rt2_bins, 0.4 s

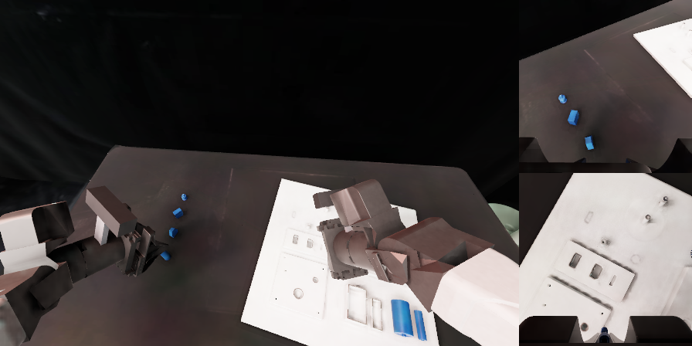R 335 -105 75, 39 9 -91, 23 -97 0, 9. L 368 272 80, 67 -48 -56, -59 -80 -3, 44. Camera 192 55 550, 63 0 -78, 4 -100 2

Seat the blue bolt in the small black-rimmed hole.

0 124 140 113 127 128 134 255 127 128 129 136 144 136 104
